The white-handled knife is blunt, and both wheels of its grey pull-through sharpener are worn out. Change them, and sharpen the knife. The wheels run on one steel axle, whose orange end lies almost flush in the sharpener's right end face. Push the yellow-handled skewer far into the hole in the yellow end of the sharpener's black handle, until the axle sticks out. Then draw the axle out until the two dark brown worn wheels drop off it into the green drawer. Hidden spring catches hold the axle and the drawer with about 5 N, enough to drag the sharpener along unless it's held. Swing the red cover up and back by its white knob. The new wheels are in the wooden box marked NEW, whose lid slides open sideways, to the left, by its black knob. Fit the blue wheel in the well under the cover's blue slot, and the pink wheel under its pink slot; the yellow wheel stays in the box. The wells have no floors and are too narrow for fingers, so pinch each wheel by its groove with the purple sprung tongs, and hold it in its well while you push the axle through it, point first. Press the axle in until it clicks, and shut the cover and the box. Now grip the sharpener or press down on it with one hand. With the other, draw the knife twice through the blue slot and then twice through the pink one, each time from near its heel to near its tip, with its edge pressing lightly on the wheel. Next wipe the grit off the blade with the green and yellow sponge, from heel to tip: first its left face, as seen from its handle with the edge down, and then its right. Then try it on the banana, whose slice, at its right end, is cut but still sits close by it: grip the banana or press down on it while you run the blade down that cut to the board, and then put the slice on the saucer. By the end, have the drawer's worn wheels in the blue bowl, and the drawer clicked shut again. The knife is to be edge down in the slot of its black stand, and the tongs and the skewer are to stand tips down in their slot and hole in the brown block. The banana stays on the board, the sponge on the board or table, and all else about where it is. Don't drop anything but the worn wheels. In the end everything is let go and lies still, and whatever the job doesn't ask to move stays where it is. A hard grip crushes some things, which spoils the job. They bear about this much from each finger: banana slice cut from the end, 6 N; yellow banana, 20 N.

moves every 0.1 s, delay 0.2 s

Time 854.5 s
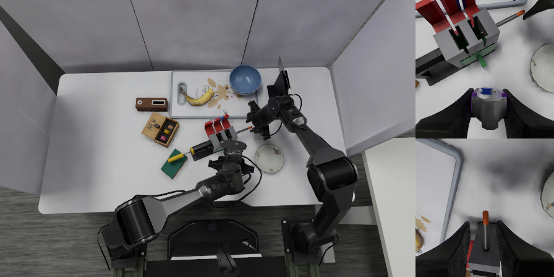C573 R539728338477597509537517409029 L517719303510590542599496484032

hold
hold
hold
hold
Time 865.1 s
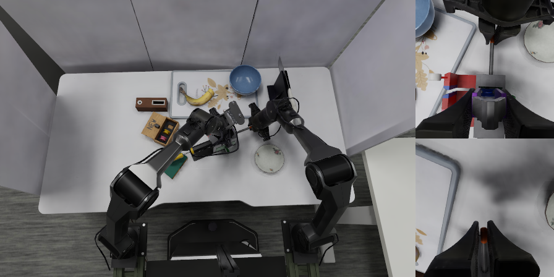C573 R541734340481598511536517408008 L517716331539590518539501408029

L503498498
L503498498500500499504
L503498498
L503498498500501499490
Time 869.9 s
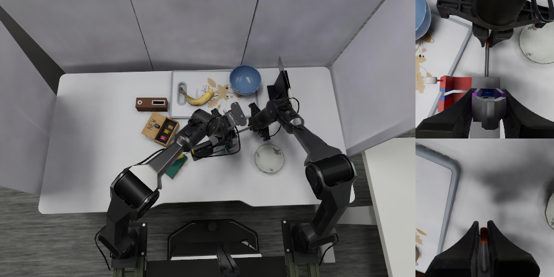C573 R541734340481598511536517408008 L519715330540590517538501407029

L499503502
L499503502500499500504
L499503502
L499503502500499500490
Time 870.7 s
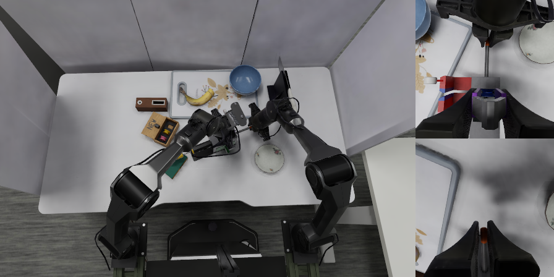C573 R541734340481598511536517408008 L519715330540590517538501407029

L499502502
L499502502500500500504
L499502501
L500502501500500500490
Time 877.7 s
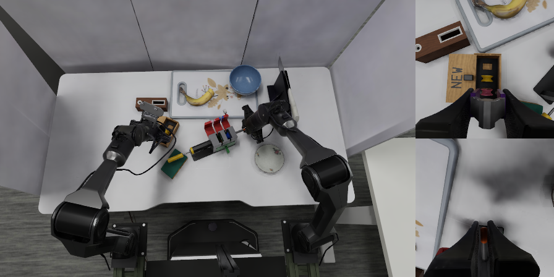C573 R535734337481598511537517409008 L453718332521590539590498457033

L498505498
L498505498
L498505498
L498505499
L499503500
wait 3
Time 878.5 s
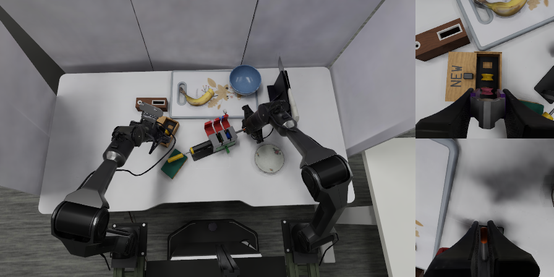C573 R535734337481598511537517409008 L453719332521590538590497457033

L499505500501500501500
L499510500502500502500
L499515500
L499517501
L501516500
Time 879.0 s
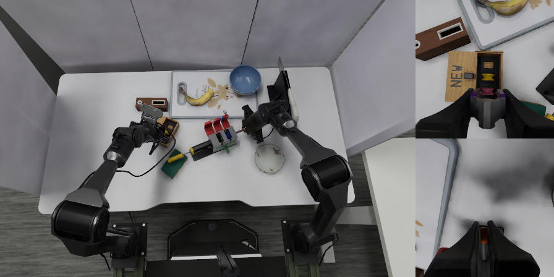C573 R535734337481598511537517409008 L452721332520590539591498458033

L502515500
L502512500
L502510500
L502506500
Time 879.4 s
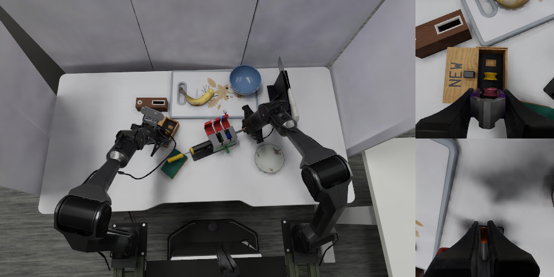C573 R535734337481598511537517409008 L452726332519590540591500458033

L502503499
L502501499
L502501499
L502501499
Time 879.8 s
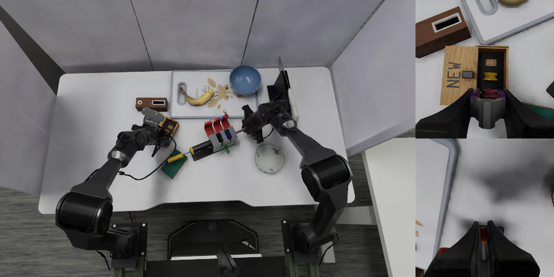C573 R535734337481598511537517409008 L452728332519590540591500458033

L502501499
L502501499500501500489
L502501499500501500489
L501500499500500501493
L501500499500500501493
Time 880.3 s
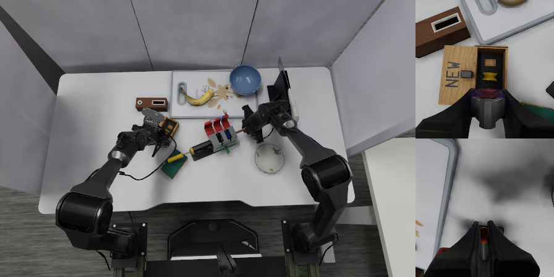C573 R535734337481598511537517409008 L452728332519590540591500458029

L501501499500500501493
L501495499
L501490499
L501479499
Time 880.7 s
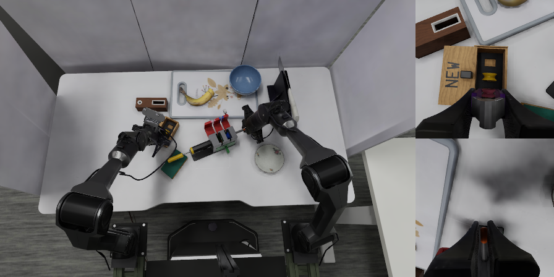C573 R535734337481598511537517409008 L452728332519590540591500458029

L501468499
L502458499500502500490
L503453500
L515452503502506500504
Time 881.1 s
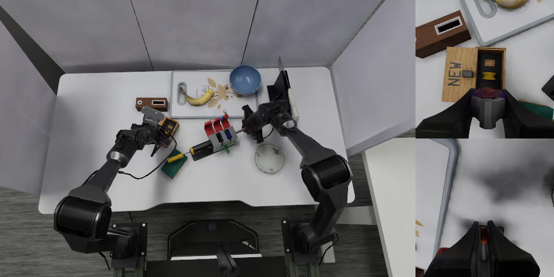C573 R535734337481598511537517409008 L452721332519590539591500458029

L527453505504510499500
L541455505505516499490
L549457504505519499490
L556461499503521499504
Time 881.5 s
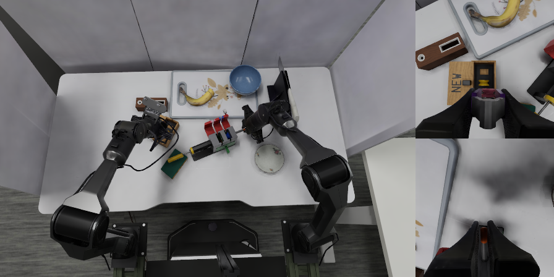C573 R535734337481598511537517409008 L459708334523589540587500450029

L559467496502522499500
L561475491500523500490
L562479487499524501490
L562486483498525501504
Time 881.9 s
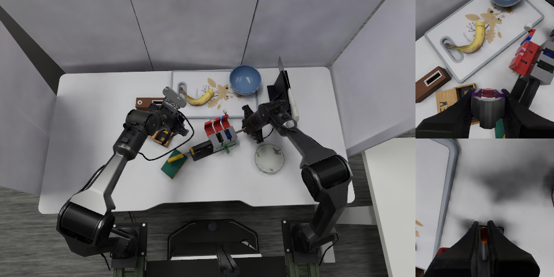C573 R535734337481598511537517409008 L478697336533587537572502431029

L562491479497525502500
L557500477496524502490
L552506476495522503490
L535513482496515502504
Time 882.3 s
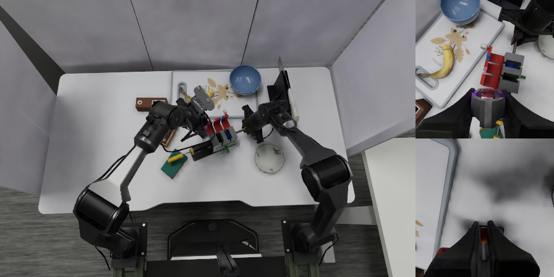C573 R535734337481598511537517409008 L499695331541588524551500414029

L521517488498509501500
L510517494499504500500
L505516498500502500490
L503510500
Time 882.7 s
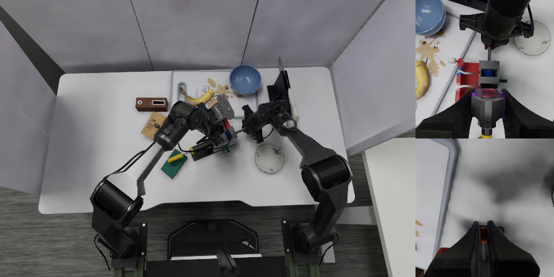C573 R535734337481598511537517409008 L509701327541590515539498408029

L502504499500501500504
L502500499
L502498498
L502498498500500499490
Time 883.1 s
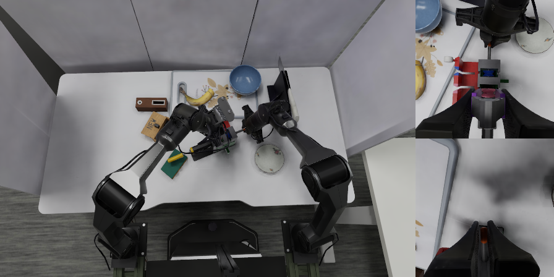C573 R535734337481598511537517409008 L509704328541590515538498408029

L502498498
L502498498500500499504
L502498498
L501497499
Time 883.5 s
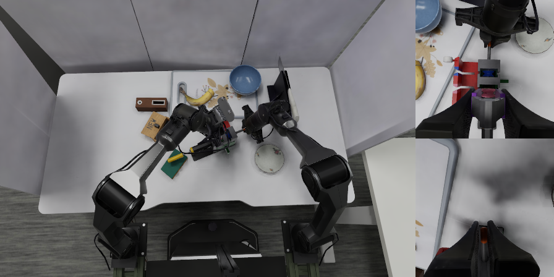C573 R535734337481598511537517409008 L509704327541590515538497408029

L501497499501501500490
L501497499
L501497499501501500504
L501497499
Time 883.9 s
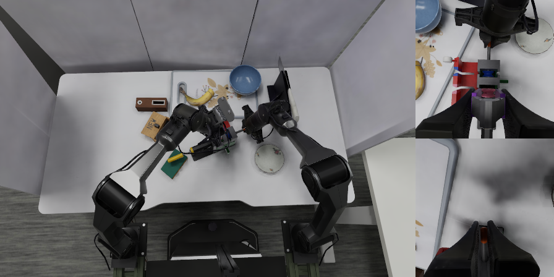C573 R535734337481598511537517409008 L509704327541590515538497408029

L501497499
L501497499500500500490
L500498499
L500498500500500500504
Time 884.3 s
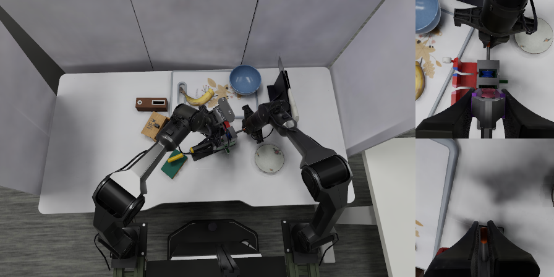C573 R535734337481598511537517409008 L509704327541590514538497408029

L500497500
L500497500
L500497499500500500490
L500497500
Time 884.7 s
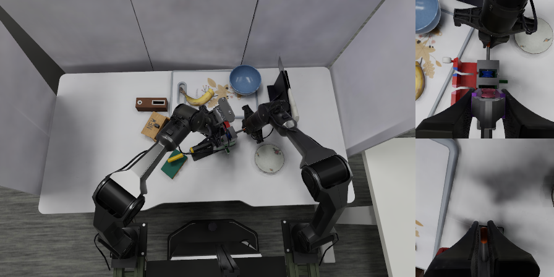C573 R535734337481598511537517409008 L509704327541590514538497408029

L500497500501500500504
L500497500
L500497500
L500497500501500500490
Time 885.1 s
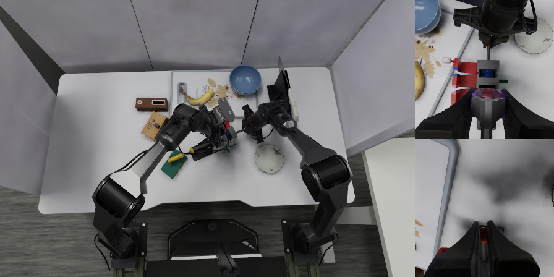C573 R535734337481598511537517409008 L509704327542590514538497408029

L500500500
L500503501501500500504
L500505501
L500506501
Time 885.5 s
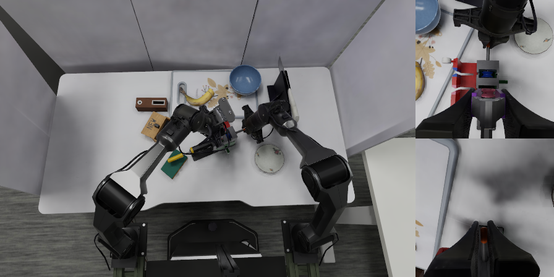C573 R535734337481598511537517409008 L509704327542590515538498408029

L501506501500499500490
L502507501
L503507501500500500504
L503508501
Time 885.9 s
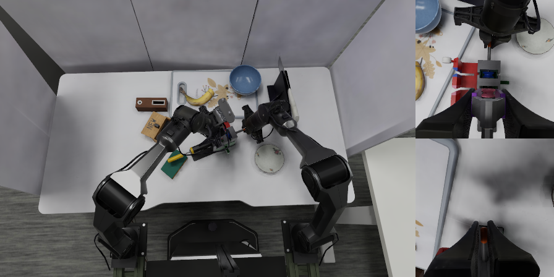C573 R535734337481598511537517409008 L509706328542589516539498408029

L502509500500500500490
L501510499
L501510499500500500504
L501509499
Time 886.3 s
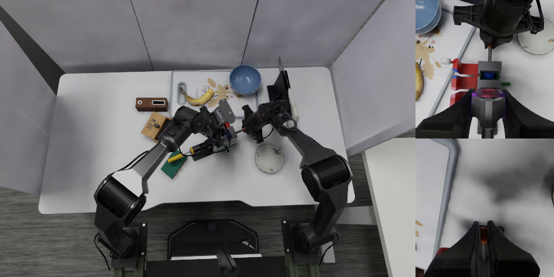C573 R535734337481598511537517409008 L510708328542589516539499408029

L501509499500500500490
L501509499
L501510499
L501511499500500501504
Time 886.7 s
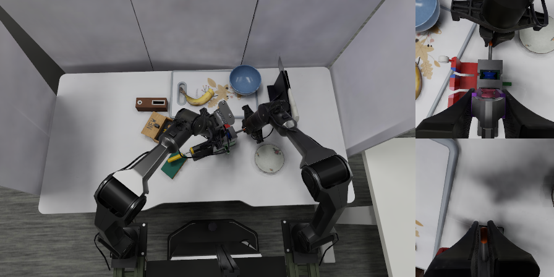C573 R535734337481598511537517409008 L510710328541589517539499408029

L501510499
L501510499500500501490
L501510499
L500509499500500501504
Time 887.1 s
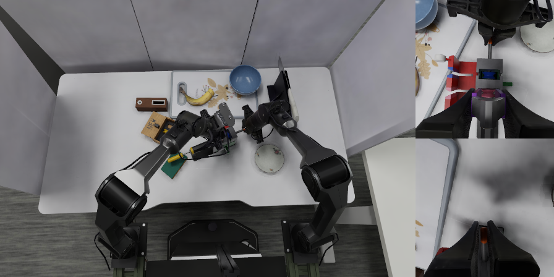C573 R535734337481598511537517409008 L510713328541589517539500408029

L500506499
L500504500500500500490
L499503500
L499503500500500500504
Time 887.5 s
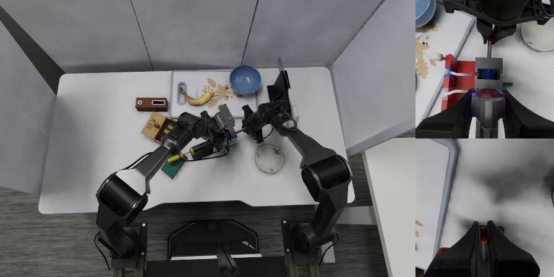C573 R535734337481598511537517409008 L510714327541590517539500408029

hold
L500501500500500500490
hold
L500501500500500500504
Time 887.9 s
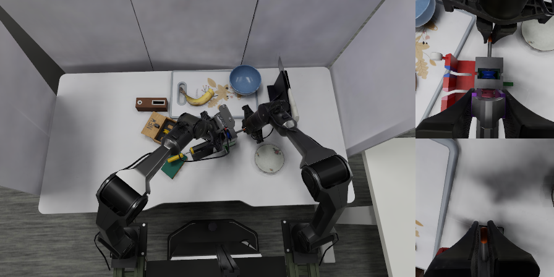C573 R535734337481598511537517409008 L510715327541590518539500408029

R498500499
R495500498 L500501500500500500490
R495500498
R493500497 L500501499500500500504
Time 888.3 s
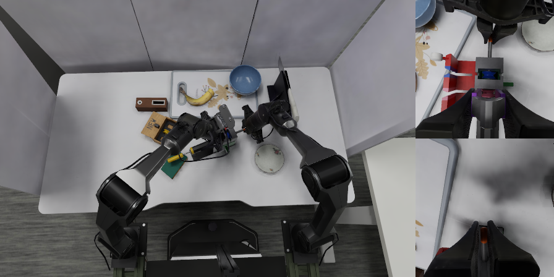C573 R535734337481598511537517409008 L510715328541589518539500408029

R492500497500499500500 L500501499
R492500497 L500500499500500500490
R491500497
R490500497
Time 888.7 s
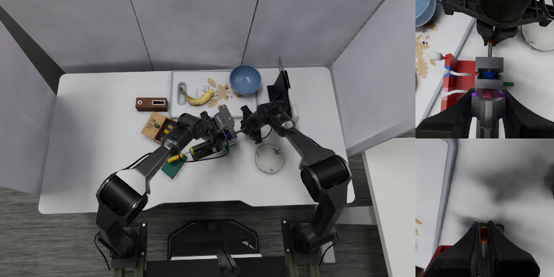C573 R533734337481598511537517409008 L510715327541589518539500408029

R491500497 L500499500500500500504
R491500497
R491500497 L500499500500500500490
R491500497
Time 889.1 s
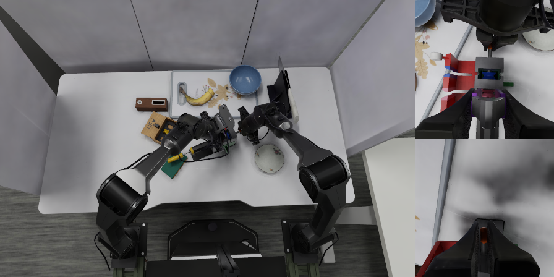C573 R531734335481598510537517409008 L510715327541589518539500408029

R490499497 L500499500500500500504
R490499497
R493499498 L500499500500500500490
R495499499
